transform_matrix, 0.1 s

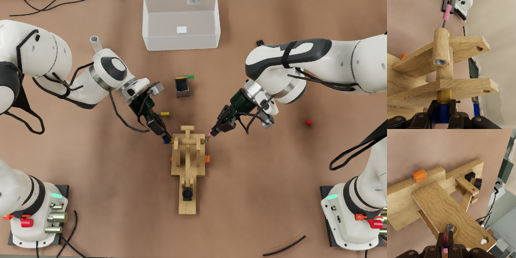R 204 -72 183, -43 64 -63, -82 1 57, 9. L 187 85 161, -68 -59 -44, -57 4 82, 20. Camera -239 -15 1154, 42 1 -91, 0 -100 -1
right matrix: -0.371 -0.821 -0.434 0.204 -0.768 0.009 0.640 -0.072 -0.522 0.571 -0.634 0.183; gripper: 0.009
left matrix: 0.467 -0.569 -0.677 0.187 -0.808 0.035 -0.588 0.085 0.358 0.822 -0.444 0.161; gripper: 0.020

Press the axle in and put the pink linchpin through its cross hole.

right matrix: -0.335 -0.825 -0.455 0.202 -0.817 0.014 0.576 -0.053 -0.469 0.565 -0.678 0.187; gripper: 0.000
left matrix: 0.400 -0.698 -0.594 0.187 -0.805 0.041 -0.591 0.085 0.437 0.715 -0.546 0.162; gripper: 0.000
